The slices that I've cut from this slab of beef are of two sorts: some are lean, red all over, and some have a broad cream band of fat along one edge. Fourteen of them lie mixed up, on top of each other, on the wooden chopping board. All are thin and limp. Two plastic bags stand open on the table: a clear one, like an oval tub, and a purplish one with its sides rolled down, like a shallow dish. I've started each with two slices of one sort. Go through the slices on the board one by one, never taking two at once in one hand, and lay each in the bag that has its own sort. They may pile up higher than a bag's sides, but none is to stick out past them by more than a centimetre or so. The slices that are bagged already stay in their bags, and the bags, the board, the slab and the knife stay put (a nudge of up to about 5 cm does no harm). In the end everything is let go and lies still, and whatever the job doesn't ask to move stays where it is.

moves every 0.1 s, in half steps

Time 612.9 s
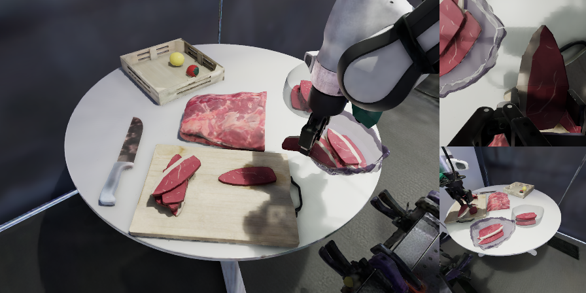C545 R560620373501600501439501421056e614473309

R570494550496556501490
R570494550498556501490
R568494551498556501490
R568494551498556501490
R569494552497556503490
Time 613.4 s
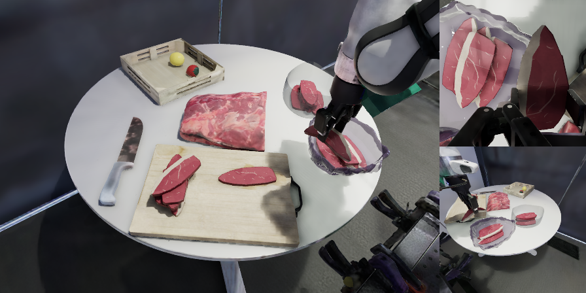C545 R574620384501600501415502447056e618473311

R569500552497554503490
R570504554497550503490
R565516554498542501490
R561528555498534501490
R552550554498522501490
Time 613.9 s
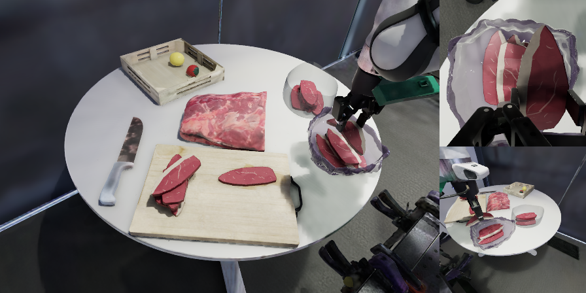C545 R588620391501600500404501470056e620473313

R545568556498514501490
R530582551
R519584544
R507578538
R498558530
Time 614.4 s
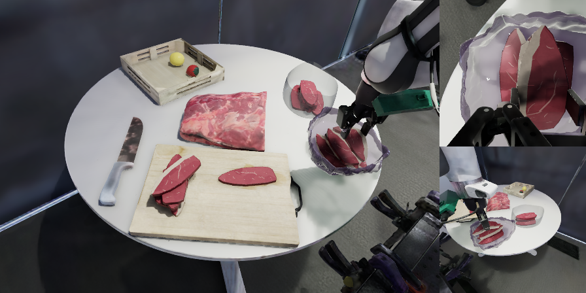C545 R596630395501600500402501478056e617478322

R493550528
R490544525
R490540525
R491540522
R491538522
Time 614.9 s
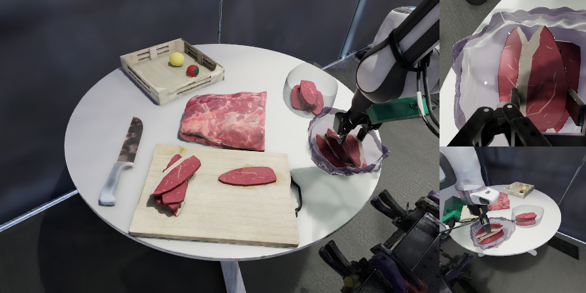C545 R596637396502600500403502478056e614481327

R493536522
R493536522
R493536522
R493530522
R493524522
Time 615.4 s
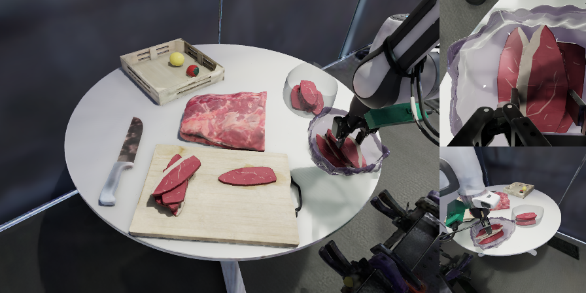C545 R596640396502600500403502478056e613483330

R490520520
R490518520
R493516517
R496512512
R498508507
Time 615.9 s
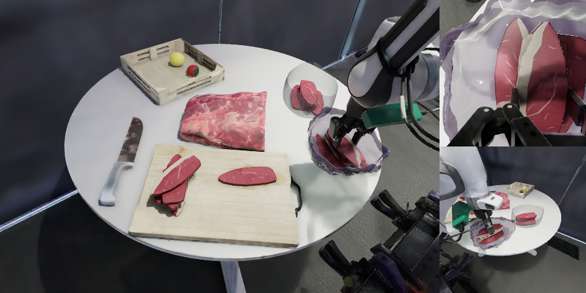C545 R595642399500600499403500476056e612485332

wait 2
R499496498
R499494496
R501496496
R501496496
R501496496
R501496496
R501496496
R501496496
R501496496
R501496496
R501496496
R501496496
R501496496
R501496497
